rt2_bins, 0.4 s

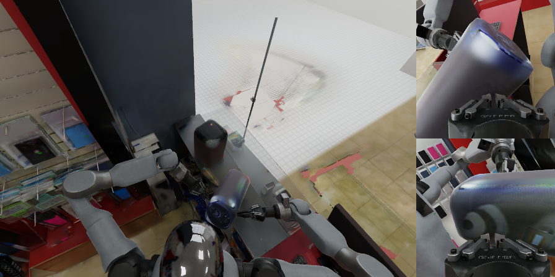R 268 -183 169, -8 99 -9, 84 2 -55, 10. L 336 -38 184, -35 -72 -60, -70 63 -35, 10. Camera -64 -28 1143, 64 1 -77, 4 -100 2

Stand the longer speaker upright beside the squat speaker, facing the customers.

0 128 126 146 132 141 128 224 129 127 146 130 137 129 225
